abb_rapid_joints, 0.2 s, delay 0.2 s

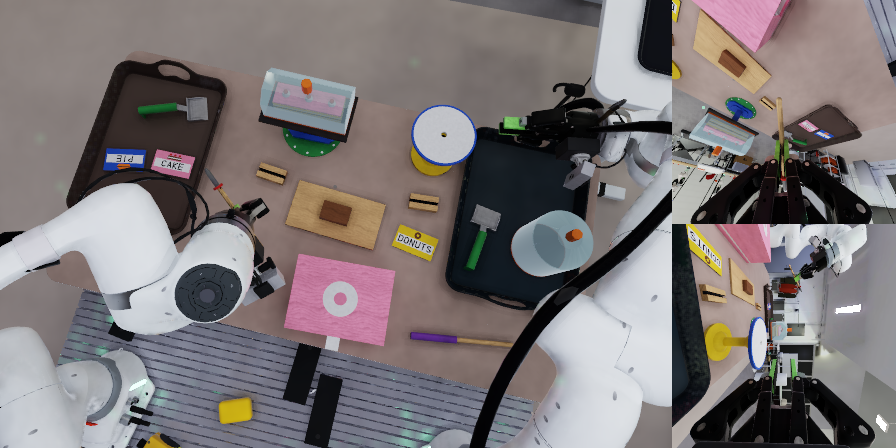R joints -9 54 -10 -62 85 65 151, 693 -321 189, -14 99 -2, -1 2 100, 25. L joints -48 -25 0 -136 34 117 74, 389 148 244, 44 23 -87, -68 72 -16, 7. Camera 232 -73 1048, 21 5 -98, 22 -98 0
T_ROB_R: MoveAbsJ [-9.0,54.0,-10.5,-62.3,84.8,64.5,151.5], vmax, fine, tool0;
T_ROB_R: g_MoveTo 24.8;
T_ROB_L: MoveAbsJ [-48.1,-24.6,0.4,-136.3,33.7,117.0,74.4], vmax, fine, tool0;
T_ROB_L: g_MoveTo 7.3;

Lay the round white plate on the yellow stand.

T_ROB_L: MoveAbsJ [-44.9,-18.1,-5.7,-131.4,43.0,118.5,52.1], vmax, fine, tool0;
T_ROB_L: g_MoveTo 0.2;
